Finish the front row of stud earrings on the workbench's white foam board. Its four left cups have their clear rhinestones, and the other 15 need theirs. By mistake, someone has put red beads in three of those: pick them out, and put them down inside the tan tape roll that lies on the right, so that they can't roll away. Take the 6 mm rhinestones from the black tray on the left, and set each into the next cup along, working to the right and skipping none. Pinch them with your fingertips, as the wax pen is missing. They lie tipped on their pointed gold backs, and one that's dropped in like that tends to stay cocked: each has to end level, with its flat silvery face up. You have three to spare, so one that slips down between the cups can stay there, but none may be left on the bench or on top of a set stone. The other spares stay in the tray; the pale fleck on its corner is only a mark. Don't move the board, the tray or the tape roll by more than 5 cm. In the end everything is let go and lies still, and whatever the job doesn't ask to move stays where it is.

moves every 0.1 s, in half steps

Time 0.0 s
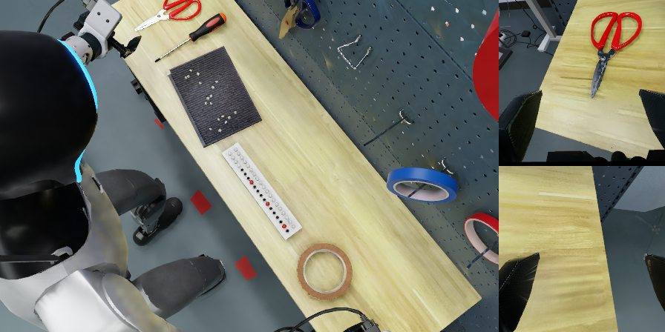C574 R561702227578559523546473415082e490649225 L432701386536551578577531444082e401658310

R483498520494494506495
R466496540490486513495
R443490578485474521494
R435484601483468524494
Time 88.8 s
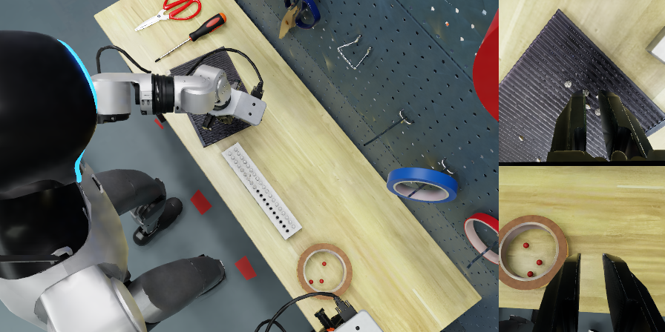C574 R544695240556571543562500421017e477650214 L488716337516599504466510406011e444655322

L497498512
L498498511
L499498509
L498498508
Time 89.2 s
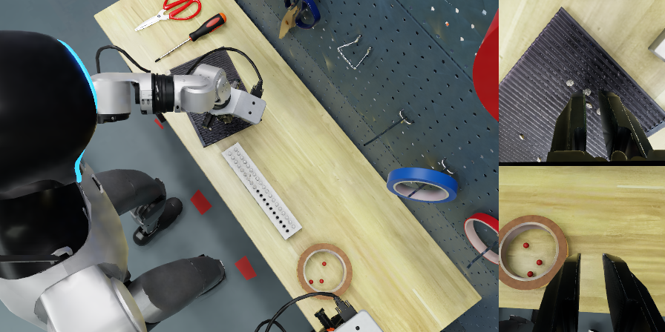C574 R544695240556571543562500421017e477650214 L488716338516599504467510406011e444655323

L499498506
L500498504
L501498503
hold
L501504503
L499512502
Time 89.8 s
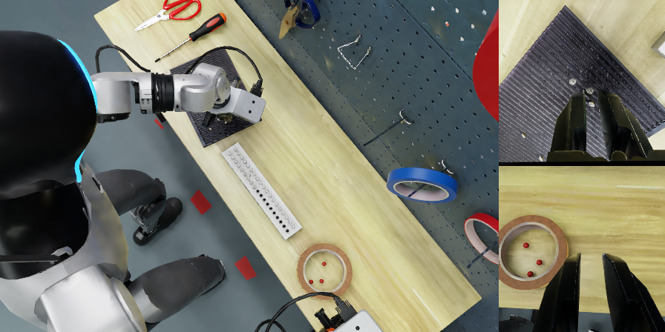C574 R544695240556571543562500421017e477650214 L488717339516599505467510406011e444655323

L497516501
L500510496
L501506494
L500504493
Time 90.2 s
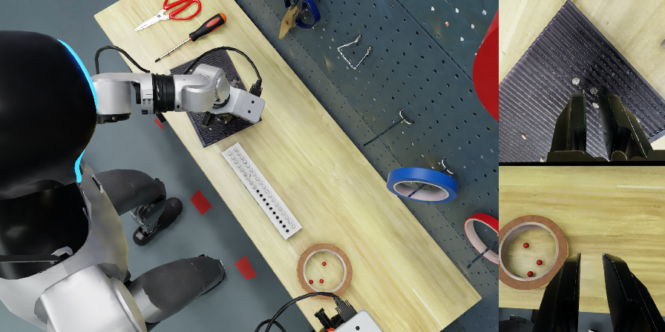C574 R544695240556571543562500421017e477650214 L488718340516599506467511406011e444655322

L501504494
L502502492
L501502494
L501502494
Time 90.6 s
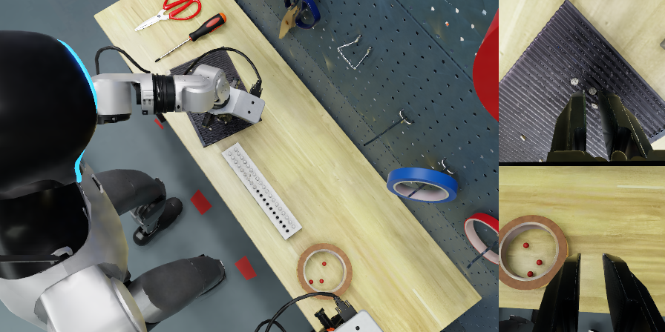C574 R544695240556571543562500421017e477650214 L488718339516599506467511406011e444655322

L500502496
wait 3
L500500500499500502495
L498500499499500502495
L498500499499500502495
hold
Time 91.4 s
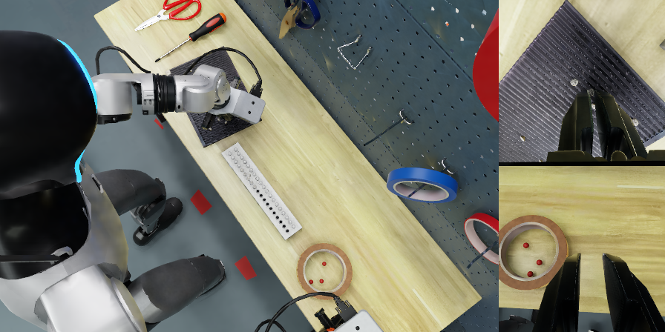C574 R544695240556571543562500421017e477650214 L488718339515599506467511406005e444655322

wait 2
L500500500500500500507
L500486500
L500472500
L511452479495504490500
L515442460490504482500
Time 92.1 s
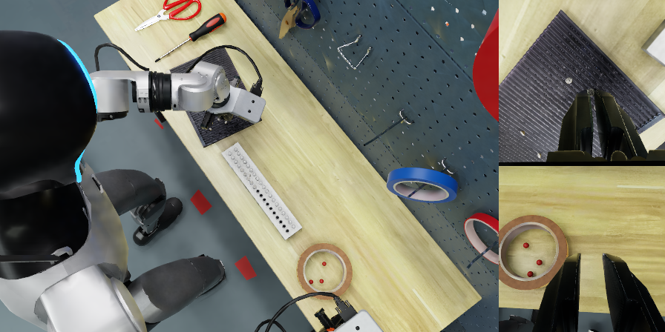C574 R544695240556571543562500421017e477650214 L488713336518598502466508406005e442655323

L530458429484508469500
L543476407480512457500
L547490397474512451500
L554488397473512445500
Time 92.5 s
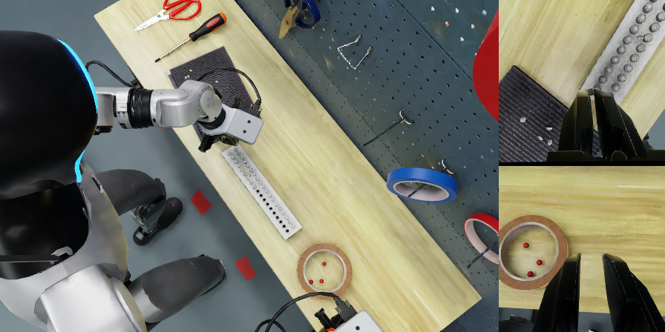C574 R544695240556571543562500421017e477650214 L494711319539591486461503408005e435660318

L555488395473512445500
L555488395474512444500
L548490410477510453500
L537496429483506463500
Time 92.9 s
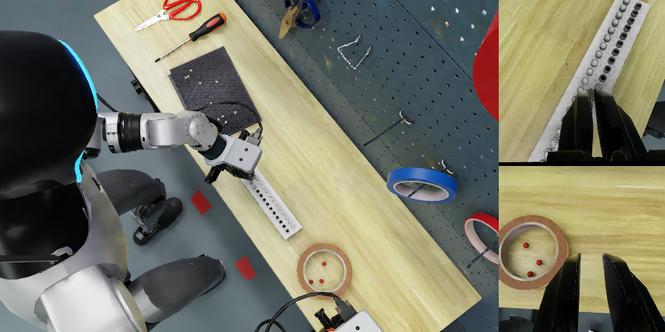C574 R544695240556571543562500421017e477650214 L502710302561573470455501411005e431664309

L521510459490502478500
L508522479495502490500
L502518492
L501508494
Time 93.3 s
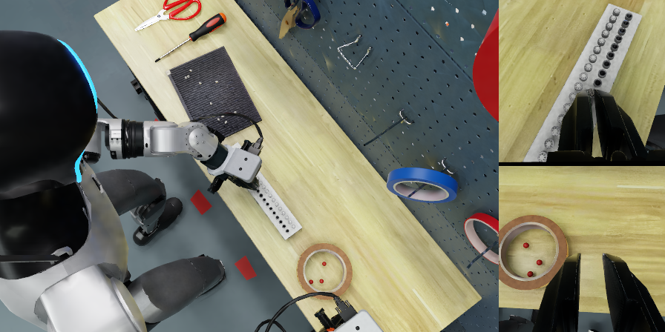C574 R544695240556571543562500421017e477650214 L504712298565569467454501411005e431664308

L501500494
L501498494
L501498494
L500500496
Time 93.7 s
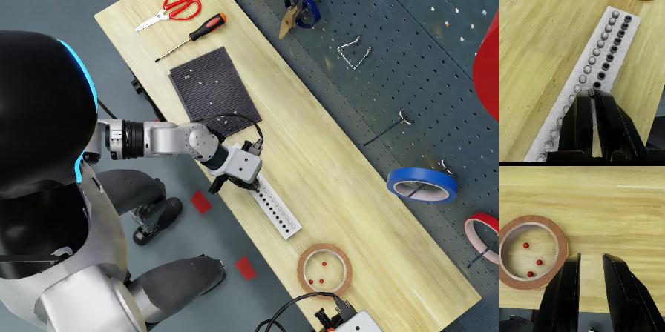C574 R544695240556571543562500421017e477650214 L504712298566568467454501411005e431664307

hold
hold
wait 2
L500506500
L500512500
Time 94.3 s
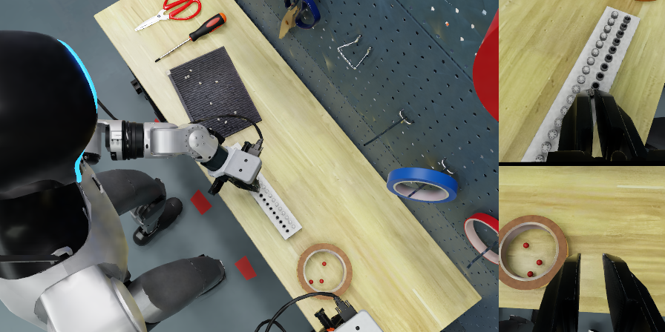C574 R544695240556571543562500421017e477650214 L504713298566568467454501411005e431664307

L500516500
L502508501
hold
hold
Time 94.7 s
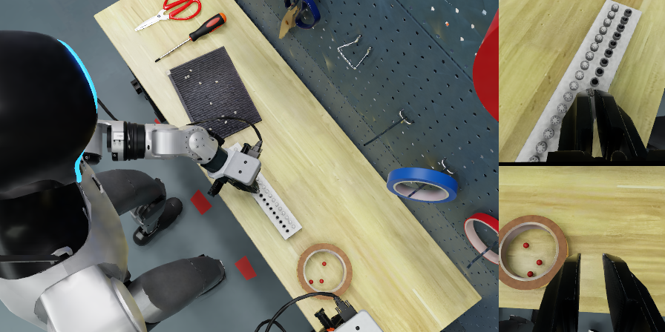C574 R544695240556571543562500421017e476650214 L504715297565568467454500411005e431664307

hold
L502498501501500498514
L502500501500500500506
hold
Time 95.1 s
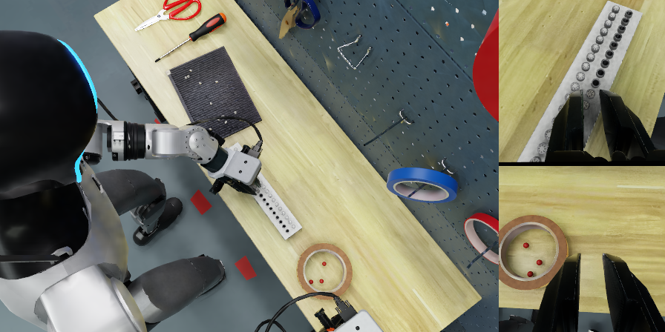C574 R544695240556571543562500421017e476650214 L504714298566568467454501411013e431664307

hold
hold
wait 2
L500486500
L500472500
